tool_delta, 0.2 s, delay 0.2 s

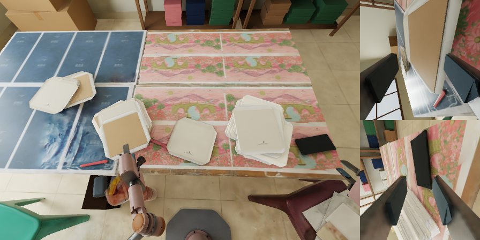R 617 652 107, 6 61 79, -3 79 -61, 32. L -237 655 175, -37 43 82, 18 90 -39, 56. Camera 757, -3 90 44, 100 3 0

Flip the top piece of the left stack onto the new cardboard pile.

R500500500500500500501 L503548509500501500486
